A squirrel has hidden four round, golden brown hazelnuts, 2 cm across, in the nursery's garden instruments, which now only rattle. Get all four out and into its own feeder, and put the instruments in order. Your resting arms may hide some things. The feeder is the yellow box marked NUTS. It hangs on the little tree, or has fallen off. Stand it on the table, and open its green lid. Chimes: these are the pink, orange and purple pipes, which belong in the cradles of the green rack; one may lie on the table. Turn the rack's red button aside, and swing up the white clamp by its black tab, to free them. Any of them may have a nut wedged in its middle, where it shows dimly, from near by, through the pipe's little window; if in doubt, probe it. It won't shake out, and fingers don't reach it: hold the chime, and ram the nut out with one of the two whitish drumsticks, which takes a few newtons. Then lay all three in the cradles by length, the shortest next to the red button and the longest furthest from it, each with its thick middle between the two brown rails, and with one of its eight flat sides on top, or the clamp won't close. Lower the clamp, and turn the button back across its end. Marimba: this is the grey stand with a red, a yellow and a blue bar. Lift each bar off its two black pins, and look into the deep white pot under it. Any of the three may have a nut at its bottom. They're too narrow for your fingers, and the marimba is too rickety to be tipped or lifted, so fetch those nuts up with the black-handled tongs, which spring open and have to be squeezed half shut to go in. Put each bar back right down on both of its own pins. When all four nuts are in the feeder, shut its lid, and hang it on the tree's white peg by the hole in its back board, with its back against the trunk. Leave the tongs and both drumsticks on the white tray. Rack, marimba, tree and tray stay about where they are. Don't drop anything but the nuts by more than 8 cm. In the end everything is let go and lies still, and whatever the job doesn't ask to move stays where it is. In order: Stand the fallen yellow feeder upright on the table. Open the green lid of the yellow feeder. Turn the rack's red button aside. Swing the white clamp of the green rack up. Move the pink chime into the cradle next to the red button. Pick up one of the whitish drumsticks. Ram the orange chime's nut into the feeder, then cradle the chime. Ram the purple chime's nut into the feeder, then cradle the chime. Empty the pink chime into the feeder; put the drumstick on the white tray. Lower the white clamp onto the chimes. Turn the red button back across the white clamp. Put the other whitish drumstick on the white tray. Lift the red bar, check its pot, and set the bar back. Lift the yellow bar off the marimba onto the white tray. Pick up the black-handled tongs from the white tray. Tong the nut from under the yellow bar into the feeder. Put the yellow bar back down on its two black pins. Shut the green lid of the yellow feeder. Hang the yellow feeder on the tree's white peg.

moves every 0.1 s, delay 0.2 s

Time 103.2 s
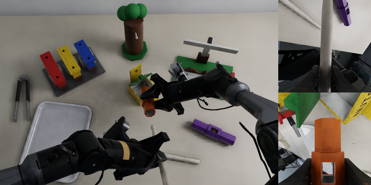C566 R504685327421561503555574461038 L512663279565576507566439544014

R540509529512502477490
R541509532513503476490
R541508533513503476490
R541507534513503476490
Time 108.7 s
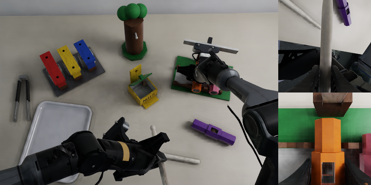C566 R553707360508592539597502477038 L512663278565576507566439544014

R501502498
R500501499
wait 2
R500501499500500500514
R500500499500500500509
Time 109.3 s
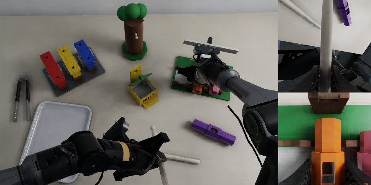C566 R553708359508592538597501476038 L512663278565576507566439544014

R500500500500500500505
hold
hold
hold
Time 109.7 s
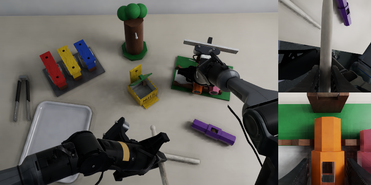C566 R553707359508592538597501476047 L512663278565576507566439544014

R498489496
R496479491
R497470487
R497466485
R504472483498492500500
R511480482497485499500
R514486479497479499500
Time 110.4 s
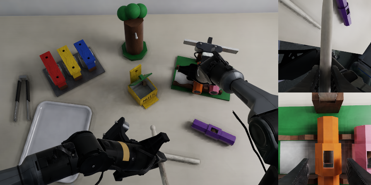C566 R552699356507592539597502478047 L512663278565576507566439544014

R516489478497477499500
R514490477498476500500
R511490477500475500500
R509491475501475501500
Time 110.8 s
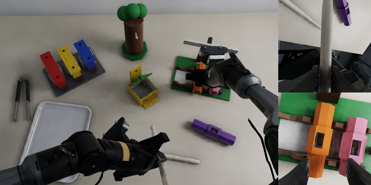C566 R557696348499594535600501502047 L512663278565576507566439544014

R508492474501475501500
R507494474501476500500
R506496473501476500500
R506499470501476500500
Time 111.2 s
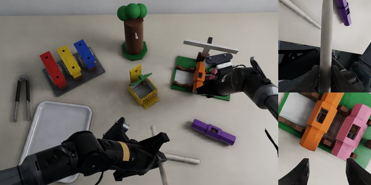C566 R560694340488594532596502529047 L512663278565576507566439544014

R506501467501475501500
R504502466501475501500
R503503466501475501500
R502504465501475501500
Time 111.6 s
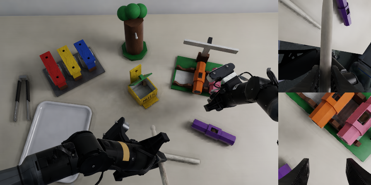C566 R563695329478593528583502556047 L512663278565576507566439544014

R502506464501475501500
R501506466502477502500
R501505470502479502500
R499504474502482502500
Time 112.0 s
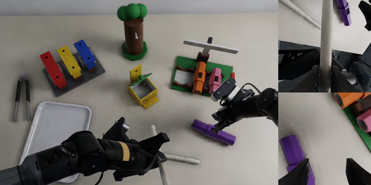C566 R564697318471593524565501576047 L512663278565576507566439544014

R498501484501489502500
R498501487501491502507
R498501487501493502507
R498501487501492502500
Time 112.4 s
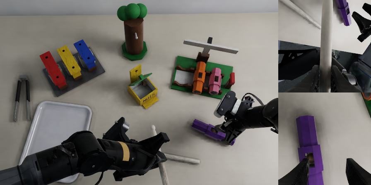C566 R565698314468592521556500583049 L512663278565576507566439544014

R498501487500493502500
R498500488500493502500
R497500488500494502500
R497500488500494502500
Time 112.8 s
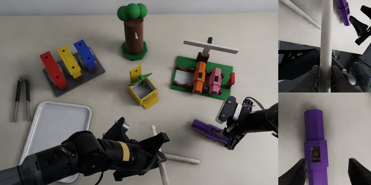C566 R565700310466592519548500588053 L512663278565576507566439544014

R497500490500495502500
R497499493500497502500
R497498496
R497498497
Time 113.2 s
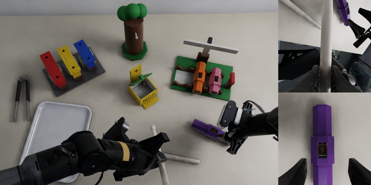C566 R565700308465592518544499590053 L512663278565576507566439544014

R497498497
R497498497
R497498497
R498499498
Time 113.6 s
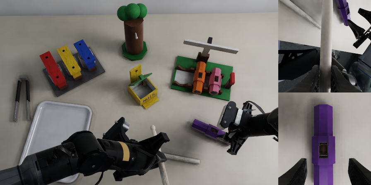C566 R565700308464592518544500590053 L512663278565576507566439544014

hold
hold
hold
R496509501
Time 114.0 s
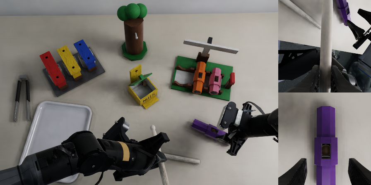C566 R564700307463591517544500590053 L512663278565576507566439544014

R493516502
R494516503
R494516504
R495516505
R495516503
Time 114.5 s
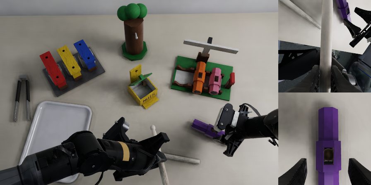C566 R562703307463591518544500590053 L512663278565576507566439544014

R497514503
R498510503
R498509503
R498510502
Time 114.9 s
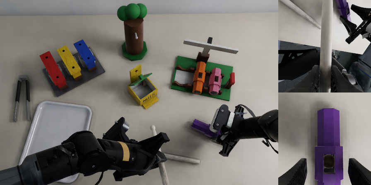C566 R561707308463591518544501590053 L512663278565576507566439544014

R498512502
R498512502
R499509502
R500506501
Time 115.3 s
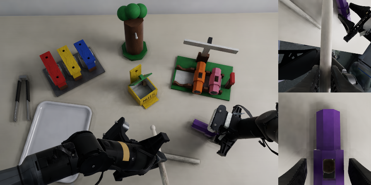C566 R560709309462591518544501590053 L512663278565576507566439544014

R501504500
R501504500
R501504500
R501504500
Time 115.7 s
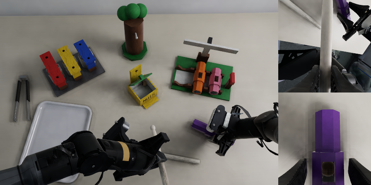C566 R560710309463591518544500590053 L512663278565576507566439544014

R500503500
hold
hold
hold
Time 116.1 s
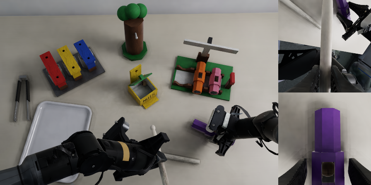C566 R560711309463591518544500590053 L512663278565576507566439544014

hold
R500500500500500500475
R500500500500500500475
R500500500500500500487
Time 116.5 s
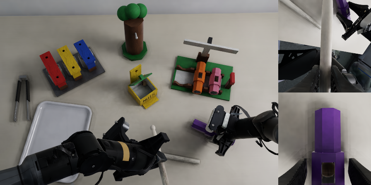C566 R560711309464591518544500590040 L512663278565576507566439544014

R500500500500500500491
R500500500500500500491
R500500500500500500491
R500485500
R500470500
R500472500
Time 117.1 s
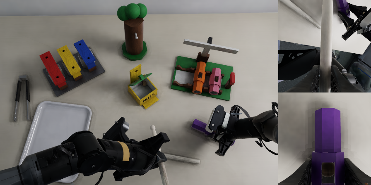C566 R560710309464591518544500590038 L512663278565576507566439544014

R493474505497504504490
R486476510495510507490
R480478514493515510490
R477481516492518511490
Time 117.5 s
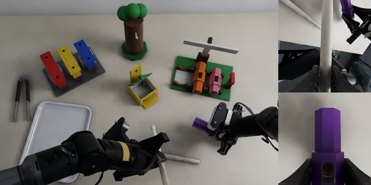C566 R557702309461591516550507586038 L512663278565576507566439544014

R475484516491519511490
R473486516490519512490
R472487515489519513490
R472487514488519513490
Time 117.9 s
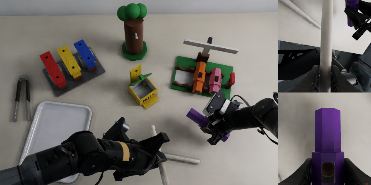C566 R551699313455588515563519575038 L512663278565576507566439544014

R471486514488518513490
R470485514487518513490
R469485513487518513490
R469484513486517513490
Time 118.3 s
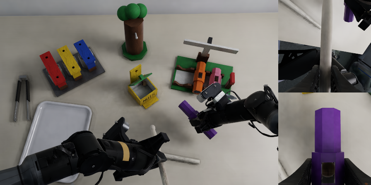C566 R541696317446583513575539553038 L512663278565576507566439544014

R469484512486517512490
R469484511485516512490
R468484510485516512490
R468484509484515513490
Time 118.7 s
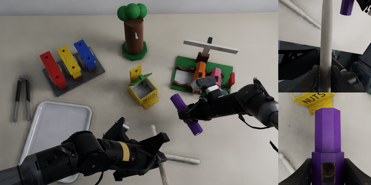C566 R533694320440579511577554534038 L512663278565576507566439544014

R468483509484515513490
R468482508483514512490
R467482507483514512490
R467482506482514512490
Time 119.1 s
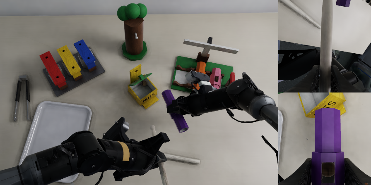C566 R522691322432573508573568506038 L512663278565576507566439544014

R466482506482513512490
R466481505482512512490
R466481504481512511490
R467481503481511511490
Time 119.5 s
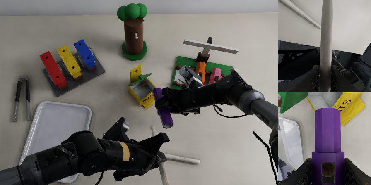C566 R513688323426567505566573483038 L512663278565576507566439544014

R477484503487507508490
R486495504493504506490
R492504504497501504490
R493508505499500503490
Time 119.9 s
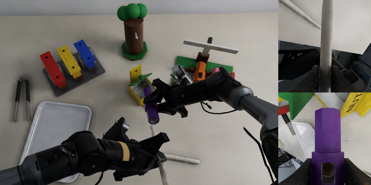C566 R506687324422562502557573463038 L512663278565576507566439544014

R494508504
R496503504
R497498504
R498495503
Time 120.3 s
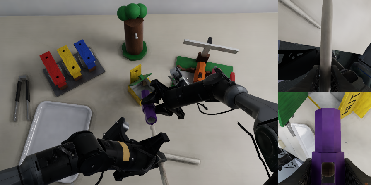C566 R505691324421561501556573461038 L512663278565576507566439544014

R498495503
R498496503
R499496503 L501498498
R499496502 L501496497499499499490
R499496502 L500498500
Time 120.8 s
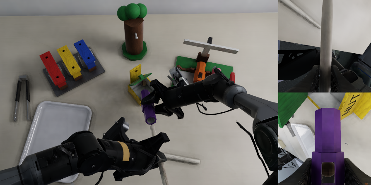C566 R504691325421561501556574462038 L512663278565576507566439544014

R499497502 L500500504
R499497502 L499502507
R499497501 L499503508
L499503507
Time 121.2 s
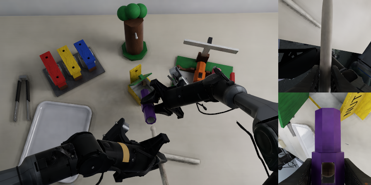C566 R504690325420561502556574463038 L512662278565575507566439544014

L500503504
L500503503
L500503502
L501503503
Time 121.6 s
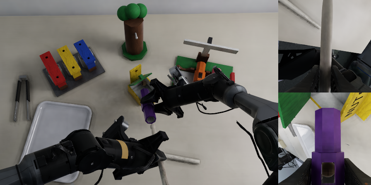C566 R504690325420561502556574463038 L511662279566575507566439544014

L501503503
L501503502
L501502502
hold
hold
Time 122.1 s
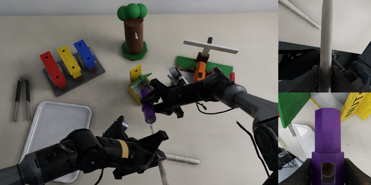C566 R504690325420561502556574463038 L512663279565575507566439545014

hold
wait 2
L500501504
L500504508
L500506511
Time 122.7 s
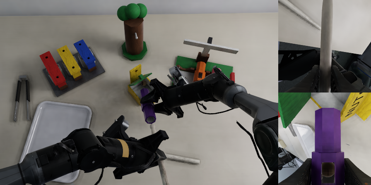C566 R504690325420561502556574463038 L512663280565575507566439545014

L499506511
L498507510
L498507510500500501490
L498509513
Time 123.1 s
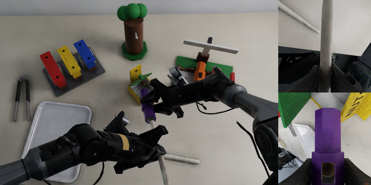C566 R504690325420561502556574463038 L512665284566575507565439545014

L497511516
L497512518
L497512519
L497513520
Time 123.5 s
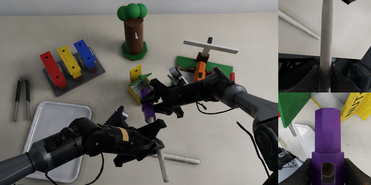C566 R504690325420561502556574463038 L511668289565576507566439545014

L496513520
L497512517
L497510514
L498508512
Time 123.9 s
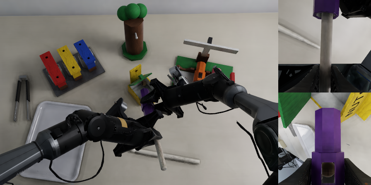C566 R504690325420561502556574463038 L510672296565576507565439545014

L498507510
L498507511
L498507512
L499506511
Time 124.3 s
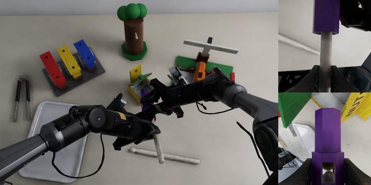C566 R504690325420560502556574463038 L509675300565575507565439545014

L500504510
L501503510
L501503510
L501501505
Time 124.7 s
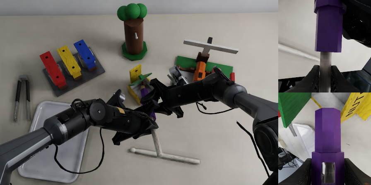C566 R504690325420560502556574463038 L508679305565576508565440546014

L501498500
L502496498
L502496497
L505489484
